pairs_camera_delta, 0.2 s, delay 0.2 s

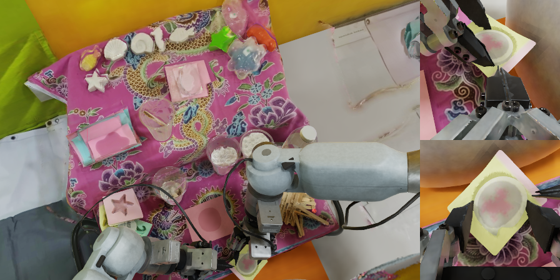R 89 294 1009, -10 80 60, -99 -5 -11, 52. L 50 302 998, 77 28 57, -4 92 -39, 0. Camera 1062, 0 -40 -91

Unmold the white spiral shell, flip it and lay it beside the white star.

R: position x=+1 y=-15 z=-24 rotation rx=+0.6 ry=-0.5 rz=-0.2 grip=-11 | L: position x=-3 y=+4 z=+4 rotation rx=-0.6 ry=-0.8 rz=+0.0
